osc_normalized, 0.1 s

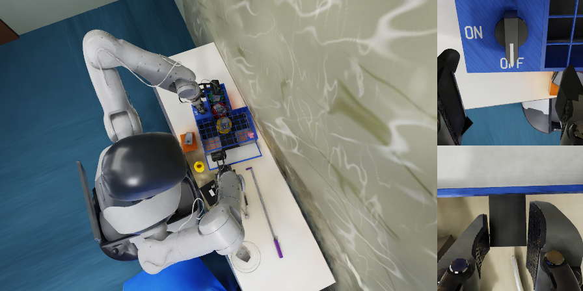R 329 -5 60, 3 40 -91, 100 -8 -1, 26. L 324 314 181, 21 -2 -98, -7 -100 0, 61. Camera 227 -186 1360, 9 23 -97, 94 -33 1

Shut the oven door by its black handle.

[0.003, 0.043, 0.064, -0.055, 0.003, -0.003, 0.66, 0.000, 0.000, 0.000, 0.000, 0.000, 0.000, 0.01]
